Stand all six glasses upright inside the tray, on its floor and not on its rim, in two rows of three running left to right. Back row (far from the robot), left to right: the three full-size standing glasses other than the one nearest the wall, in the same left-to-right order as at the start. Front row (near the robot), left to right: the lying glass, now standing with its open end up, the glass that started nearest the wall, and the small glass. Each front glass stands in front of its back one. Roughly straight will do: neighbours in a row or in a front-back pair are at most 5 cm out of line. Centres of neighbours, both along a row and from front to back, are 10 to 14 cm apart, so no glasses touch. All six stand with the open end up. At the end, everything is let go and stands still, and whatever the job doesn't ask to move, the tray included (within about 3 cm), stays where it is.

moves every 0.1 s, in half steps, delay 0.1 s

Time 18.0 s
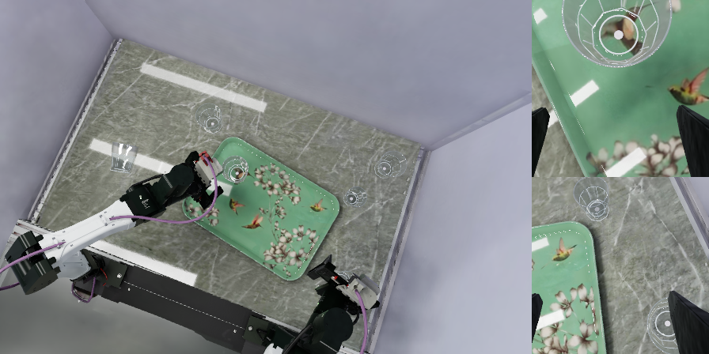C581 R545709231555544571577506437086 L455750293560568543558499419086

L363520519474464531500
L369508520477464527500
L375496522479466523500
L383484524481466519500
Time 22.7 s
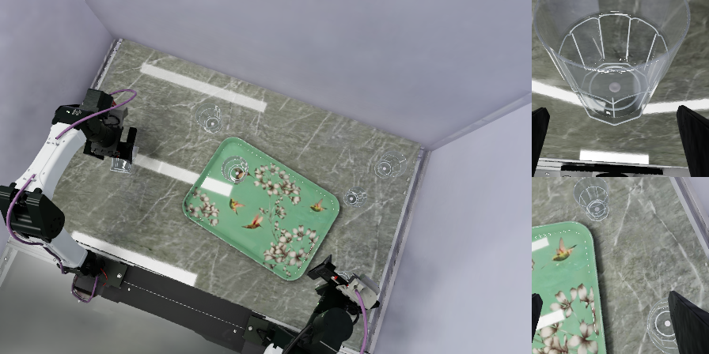C581 R545709231555544571577506437086 L380762310500600499599500483086

L502534502
L502536500
L502532500
L502528500
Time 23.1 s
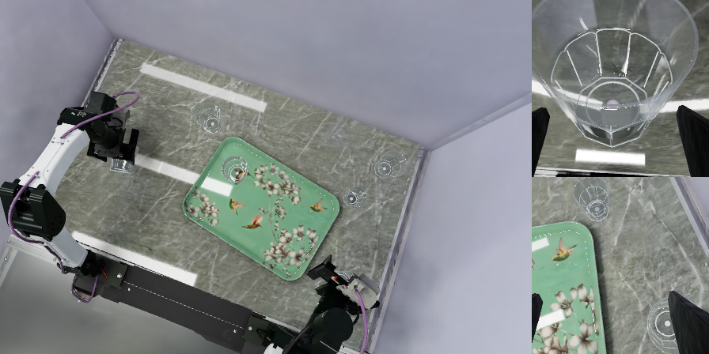C581 R545709231555544571577506437086 L380767310500600499599500484086

L502526502
L502524500
L502524500
L502524498
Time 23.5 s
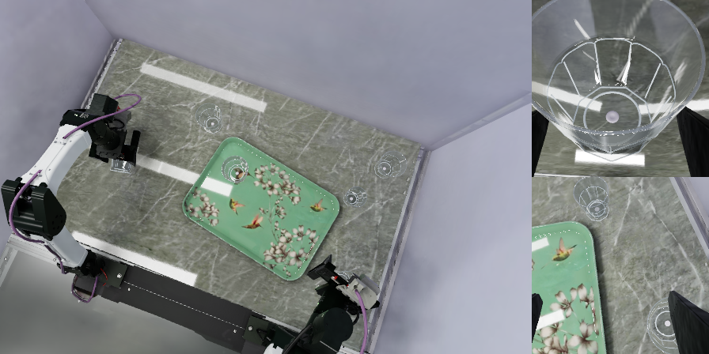C581 R545709231555544571577506437086 L380769310500600499599500485086

L500520498
L500518498
L500514498
L502512498
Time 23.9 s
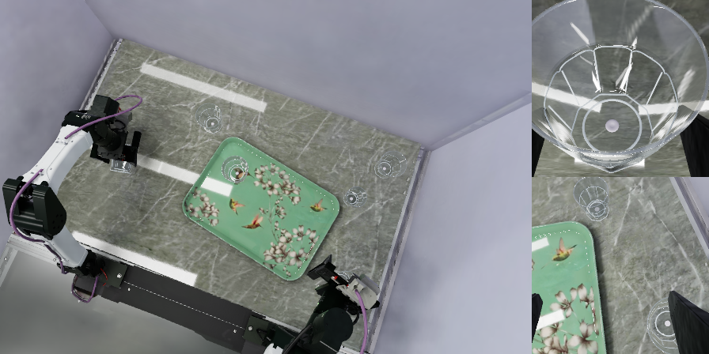C581 R545709231555544571577506437086 L380771310500600499599500485086

L500510496
L500510496
L500510496
L500510496
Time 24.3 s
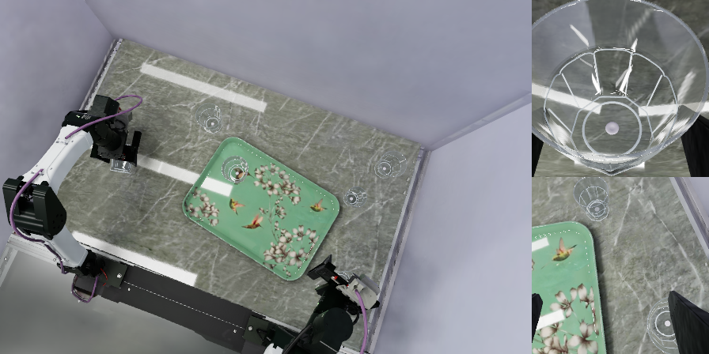C581 R545709231555544571577506437086 L380772310500600499599500485086

L500508496
L500504498
hold
hold
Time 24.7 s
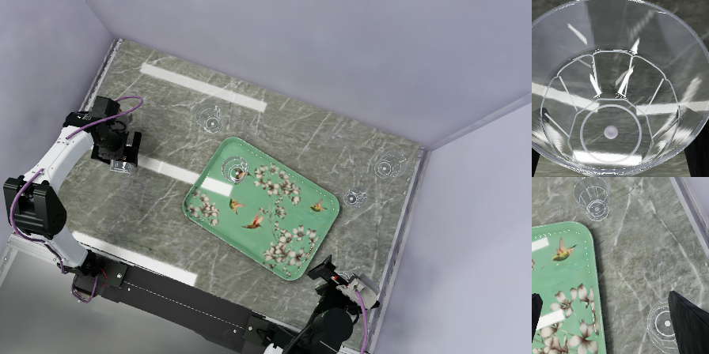C581 R545709231555544571577506437086 L380773310500600499599500486086

hold
hold
hold
L500500500500502500460
L500500500500502500460
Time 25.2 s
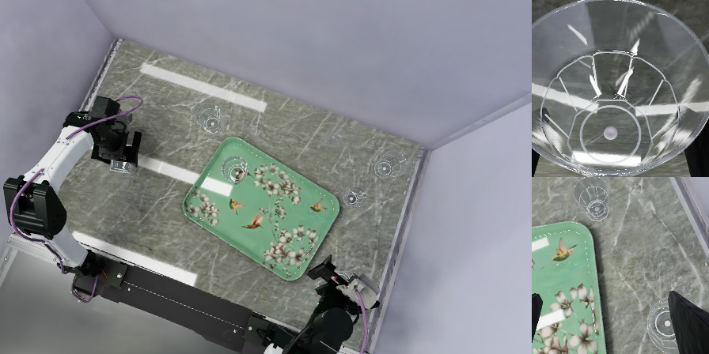C581 R545709231555544571577506437086 L380773310500600499599500486077

L500500500500502500460
L500500500500502500460
L500500500500502500460
L500500500500500500460
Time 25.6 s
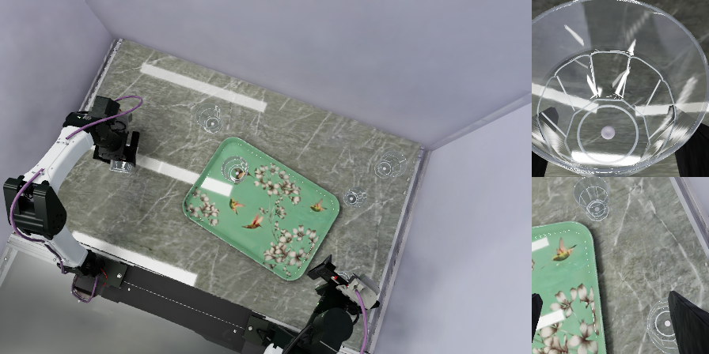C581 R545709231555544571577506437086 L380773310500600499599500486074

L500476500
L500452500
L520414493
L539376488
L539388488
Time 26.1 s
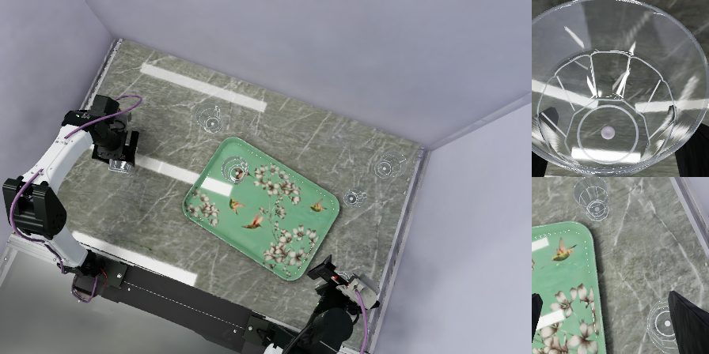C581 R545709231555544571577506437086 L380769310500600498599500487074

L529414483
L511444481
L499458486
L498462496
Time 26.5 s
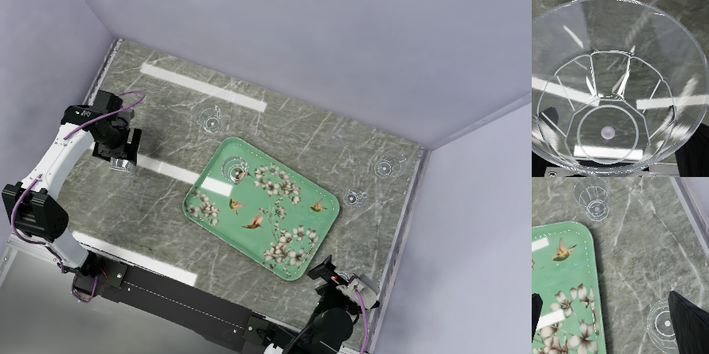C581 R545709231555544571577506437086 L385762309500600497599500485074

L500462498506498500490
L500464502506498500490
L502470506508498500490
L500482504
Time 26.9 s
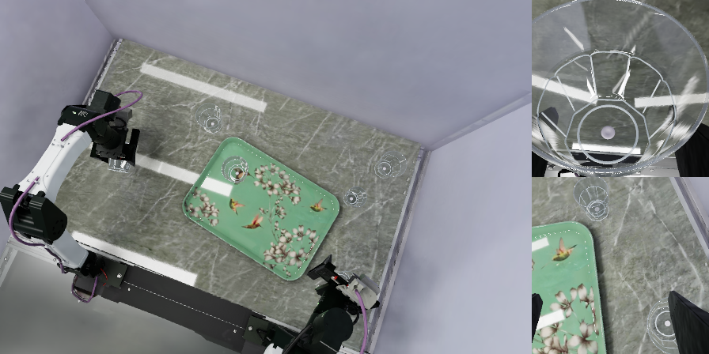C581 R545709231555544571577506437086 L385758308500600498599500486074

L500498502
L500506500
L500508500
L500508502
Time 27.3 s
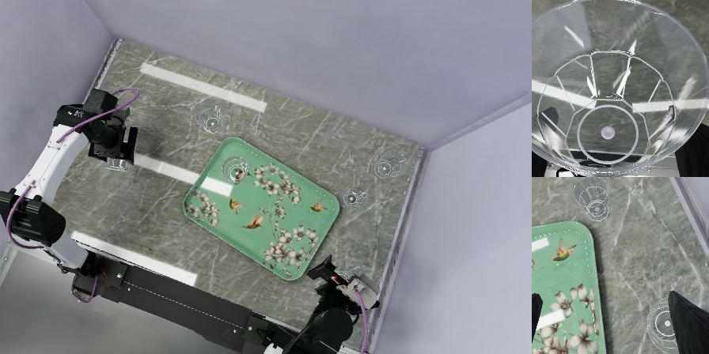C581 R545709231555544571577506437086 L385756308500600500599500487074

L500508502
L500508502
L500506500
L502506500
L502506500
L500506502
L527504489512504495490
L555500479529508489490
L580496466541510484490
L594476469553510479490
L568472497547502480490
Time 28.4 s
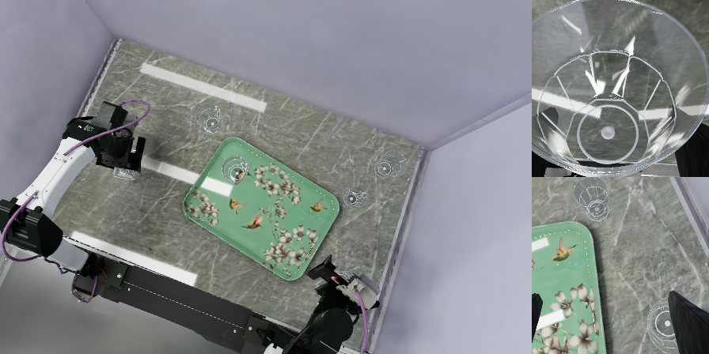C581 R545709231555544571577506437086 L392758301502600506598499481074

L568478507547500478490
L568488507547498480490
L554496501537500486490
L568484493543502482490
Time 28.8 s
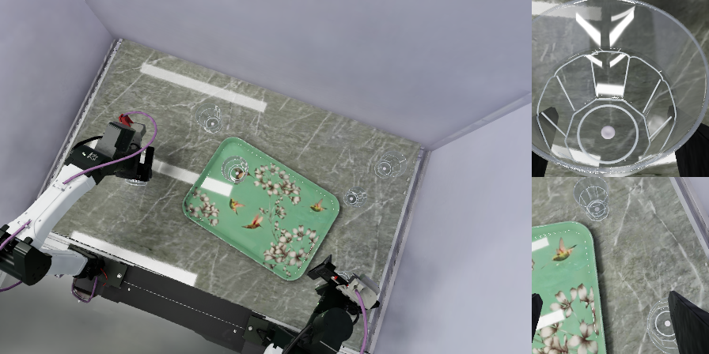C581 R545709231555544571577506437086 L401757297510596525597496477074

L576474504549502476490
L556480507543498482490
L568476501545500480490
L578472506549500476490
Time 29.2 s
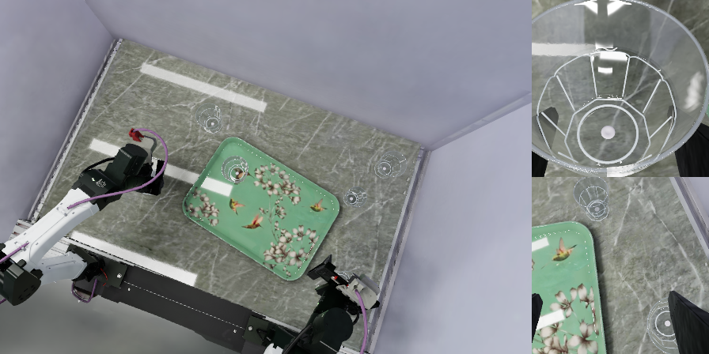C581 R545709231555544571577506437086 L411756293517590539595494471074

L558480509541498480490
L568474503545500478490
L576466506551500474490
L560470511545496478490
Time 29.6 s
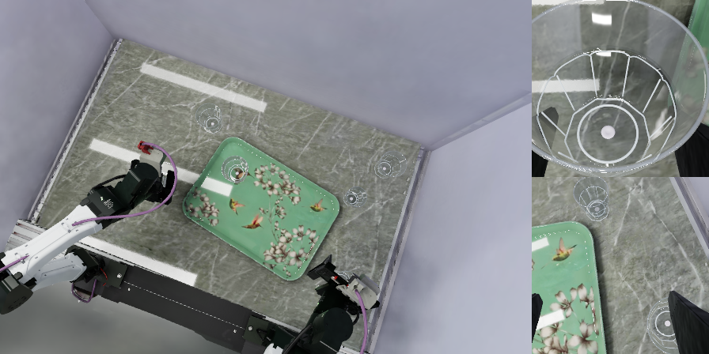C581 R545709231555544571577506437086 L419756289524582552594494466074

L570466501547500474490
L578460506552498470490
L560462511543494474490
L572458504547498472490
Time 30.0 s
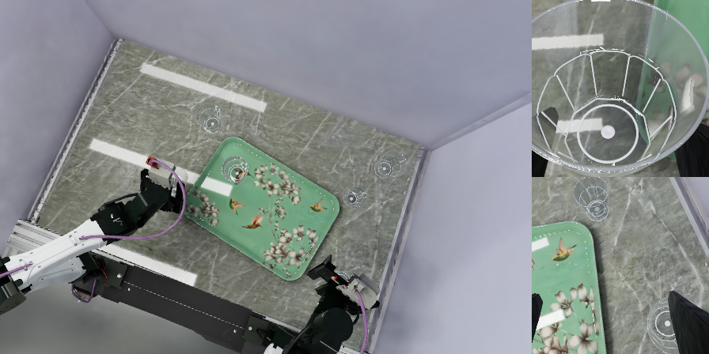C581 R545709231555544571577506437086 L428756285531571564592496460074

L578452504552498468490
L560460511543494472490
L568464499545498472490
L576462500550498470490
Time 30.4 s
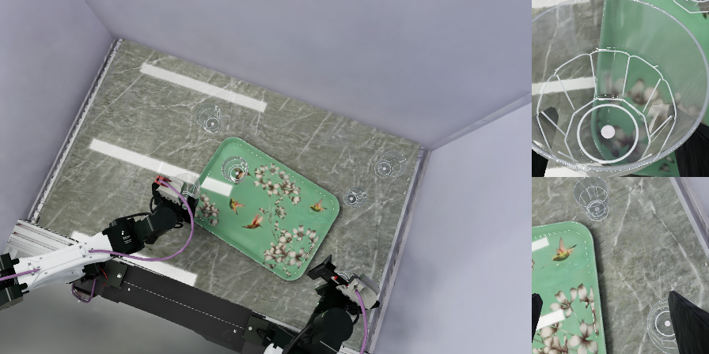C581 R545709231555544571577506437086 L438753281539556573589495456074

L558468505541496476490
L566470495545500476490
L570462495547500472490
L576480494550498470490
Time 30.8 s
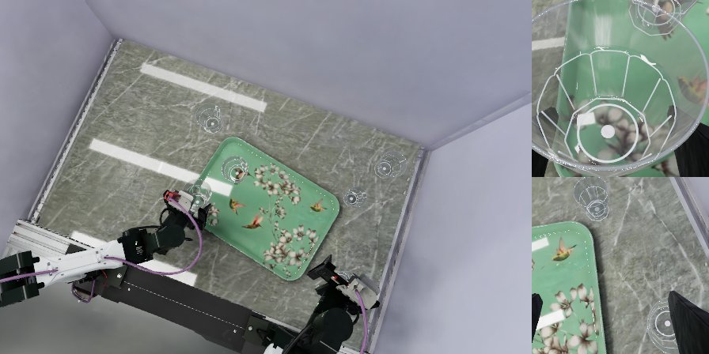C581 R545709231555544571577506437086 L448753279545540580588497452074

L579502484545500472490
L560496493535498474490
L538498502525494473490
L517494511517492475490
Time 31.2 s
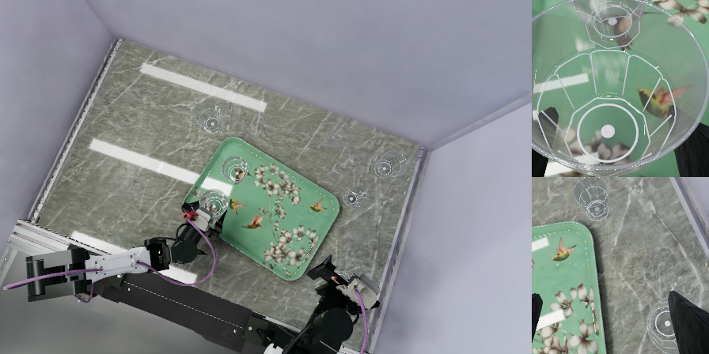C581 R545709231555544571577506437086 L459760274551525583585503447074

L511504511513492477490
L506516506509494484490
L502506504507496486490
L500500504507496488490
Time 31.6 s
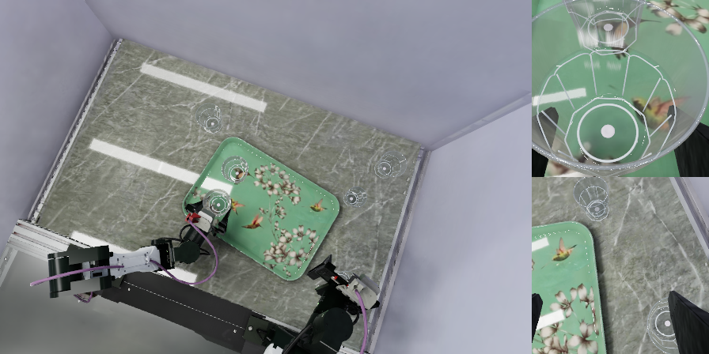C581 R545709231555544571577506437086 L461764275549519585586500450074

L500496504507498488490
L498504504504498490490
L496510504504498492490
L496506502504498492490
